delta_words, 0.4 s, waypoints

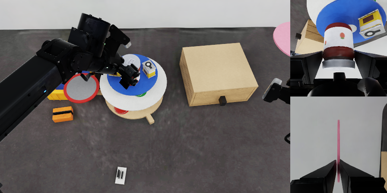R 387 426 361, 25 1 97, 0 100 -1, 4. L -47 509 399, 50 75 44, -66 1 75, 58. Camera 734, -1 86 51, 100 1 0

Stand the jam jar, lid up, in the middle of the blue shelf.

R down 1 tipaway 0 close 4 L right 4 up 12 away 34 tipaway 2 ccw 3 tipright 2 close 41
